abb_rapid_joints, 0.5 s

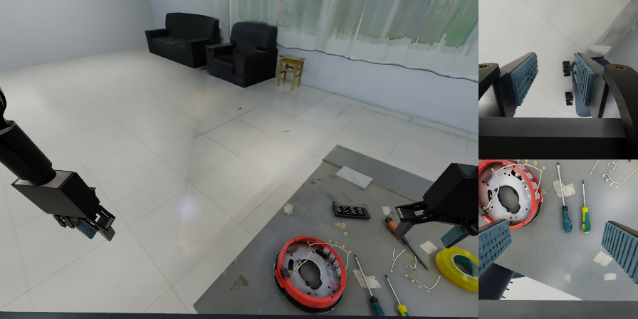R joints 21 7 -113 101 108 45, 358 -419 350, 0 0 -100, -23 -97 0, 84. L joints -21 17 -116 78 -101 141, 376 338 331, 8 -2 -100, -11 -99 1, 39. Torso joints 162. Base. Camera 103 -1 793, 77 0 -64, 1 -100 1
T_ROB_R: MoveAbsJ [21.0,6.7,-113.1,100.9,108.1,44.8], vmax, fine, tool0;
T_ROB_R: g_MoveTo 84.4;
T_ROB_L: MoveAbsJ [-21.3,17.1,-116.4,77.7,-101.4,141.3], vmax, fine, tool0;
T_ROB_L: g_MoveTo 38.6;
Set_torso [162.0];
Set_base [0.0,0.0,0.0];

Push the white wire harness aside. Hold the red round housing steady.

T_ROB_R: MoveAbsJ [11.2,15.2,-107.8,96.0,99.6,58.2], vmax, fine, tool0;
T_ROB_L: MoveAbsJ [-17.0,37.4,-116.0,82.4,-88.6,129.4], vmax, fine, tool0;
T_ROB_L: g_MoveTo 40.5;
